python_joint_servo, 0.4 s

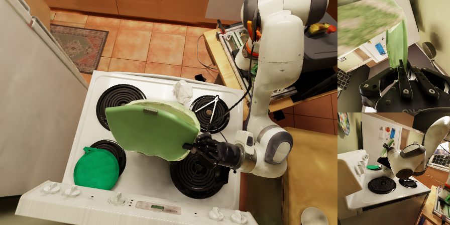R joints 22 29 45 -111 -120 63 156, 538 394 319, 83 -45 32, 27 84 48, 11. Camera 624 474 961, -9 -29 -95, -95 31 0
arm.servo_j([0.378, 0.500, 0.781, -1.933, -2.099, 1.096, 2.719])
arm.gripper.move(0.011)

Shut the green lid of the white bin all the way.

arm.servo_j([0.355, 0.495, 0.796, -1.956, -2.089, 1.083, 2.752])
arm.gripper.move(0.000)
